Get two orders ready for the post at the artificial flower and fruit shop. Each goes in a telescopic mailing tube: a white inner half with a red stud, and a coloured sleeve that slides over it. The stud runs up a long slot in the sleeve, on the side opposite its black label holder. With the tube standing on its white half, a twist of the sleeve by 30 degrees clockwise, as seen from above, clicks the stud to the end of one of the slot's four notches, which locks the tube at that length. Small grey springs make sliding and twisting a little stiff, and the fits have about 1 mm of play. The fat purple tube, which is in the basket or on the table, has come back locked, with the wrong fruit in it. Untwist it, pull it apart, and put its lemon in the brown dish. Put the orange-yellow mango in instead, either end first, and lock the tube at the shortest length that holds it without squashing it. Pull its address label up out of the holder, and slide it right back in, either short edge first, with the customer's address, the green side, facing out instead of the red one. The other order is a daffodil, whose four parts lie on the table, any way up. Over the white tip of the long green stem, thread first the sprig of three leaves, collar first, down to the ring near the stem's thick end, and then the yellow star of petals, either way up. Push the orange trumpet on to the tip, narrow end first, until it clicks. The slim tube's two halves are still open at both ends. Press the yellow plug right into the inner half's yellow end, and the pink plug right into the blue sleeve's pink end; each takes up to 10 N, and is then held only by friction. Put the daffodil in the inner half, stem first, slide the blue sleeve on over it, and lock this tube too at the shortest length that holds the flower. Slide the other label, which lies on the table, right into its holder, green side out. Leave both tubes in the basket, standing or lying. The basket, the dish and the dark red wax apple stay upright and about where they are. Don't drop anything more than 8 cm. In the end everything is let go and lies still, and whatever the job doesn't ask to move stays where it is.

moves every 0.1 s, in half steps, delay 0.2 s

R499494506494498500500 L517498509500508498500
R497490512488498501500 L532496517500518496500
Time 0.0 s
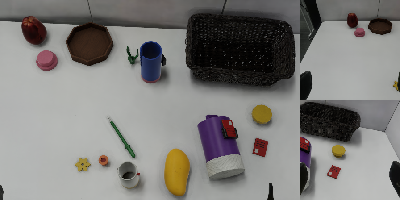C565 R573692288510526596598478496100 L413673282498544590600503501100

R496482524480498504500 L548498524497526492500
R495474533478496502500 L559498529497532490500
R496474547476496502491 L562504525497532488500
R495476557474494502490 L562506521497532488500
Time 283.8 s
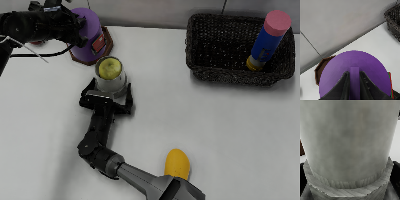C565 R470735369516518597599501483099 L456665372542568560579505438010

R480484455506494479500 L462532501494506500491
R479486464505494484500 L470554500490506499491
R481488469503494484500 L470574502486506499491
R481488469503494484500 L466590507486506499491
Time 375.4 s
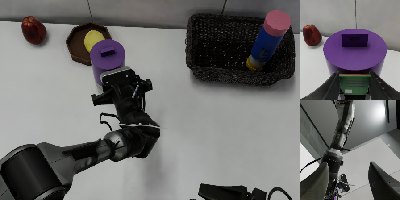C565 R514654275408485536527408530049 L473700358467537587594506533033

L500494500
L500494500
L498494500
L498494500
L500494500
L500494500
L500496500
L500496500
L500496500
L500496500
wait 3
L500504500
L500510498498500500490
L500512498
L502514498496498500490
L502516498494500502490
L502518498494500504490
L502520498494500504490
L502522498494500504490
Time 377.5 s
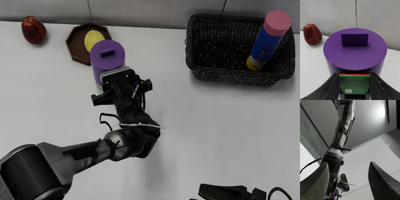C565 R514654275408485536527408530049 L473700358467538587594506533033

L502522496494500500490
L502522496
L500524496496500496490
L500526496496500494490
L500526496496500494490
L500526496495500492490
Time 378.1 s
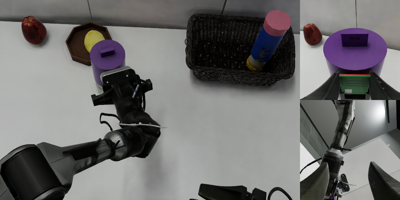C565 R514654275408485536527408530049 L473700358467538586594506534033

L500528496495500492490
L500528494495500492490
L501530494496500494490
L502530496494500499490
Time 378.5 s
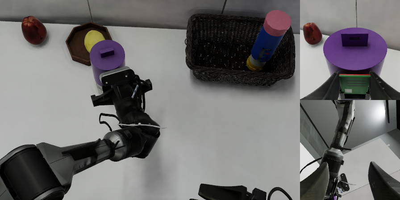C565 R514654275408485536527408530049 L473700358467538587594504534033

L502530496492500501490
L502532496492500503490
L502532496492500503490
L502532496492500503490
L502532496492500503490
L502532496492500501490
L500528496492500501490
L500526496492500501490
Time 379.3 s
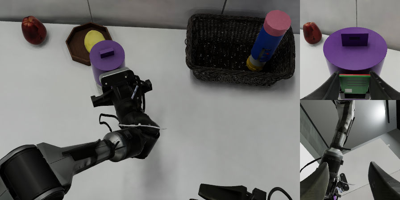C565 R514654275408485536527408530049 L473701358467538587594504534033

L502524496492500501490
L502524496492500501490
L502524496492500501490
L502522496492500501490
L502522496492500501490
L502522496492500499490
L502522496492500499490
L502522496494500499490
L504522496492500501490
L504522496492500501490
L502520496494500499490
L502520496494500499490
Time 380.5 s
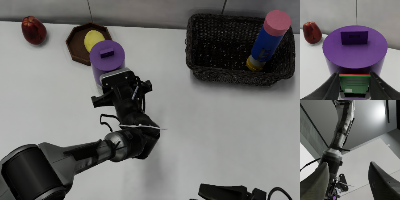C565 R514654275408485536527408530049 L473702358467538586594505534033

L502520496494500499490
L502518496494500499490
L502518496494500499490
L502518496494500499490
L502518496494500499490
L502518496494500499490
L502518496494500499490
L502518496494500499490
L502522496494500500490
L504526496492500503490
L504528496492500503490
L502528496492500501490
L502528496492500499490
L502528496494500495490
L501530494493500493490
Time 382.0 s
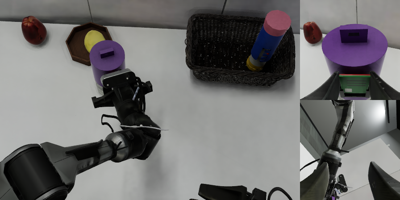C565 R514654275408485536527408530049 L473702358466537587594506534033

L501530494495502492490
L501530494493502493490
L503530494494502495490
L503528494492502499490
L503528494492502501490
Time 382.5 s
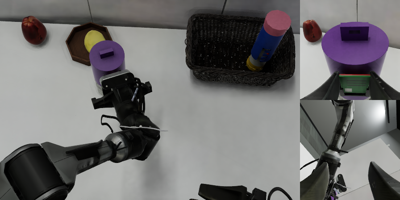C565 R514654275408485536527408530049 L473703358467538587594504534033

L503528494492502501490
L504526496492502499490
L504526496492502499490
L504526496492502499490
L503526494492502499490
L503526494492502499490
L503526494492502499490
L503526494492502499490
L503526494492502499490
L504526496492502499490
L504526496492502499490
L503526494492502499490
L503526494492502499490
L503526494492502499490
L504526496492502499490
R500490524494504500500 L502516498496502500490
R500480548488510501500 L502506500
R500470574482514503500 L502500500500502500490
R501466588478518506500 L502496502
R502464592478520506500 L502490504502502502490
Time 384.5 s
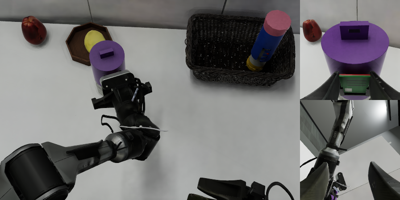C565 R514653281409488539527410533049 L473703358467538587594504534033

R503472566484514505500 L502492504
R502476568482514505500 L502492502502502502518
R498474574480516506500 L502492502502502502518
R497470589477518508500 L500488504504502502511
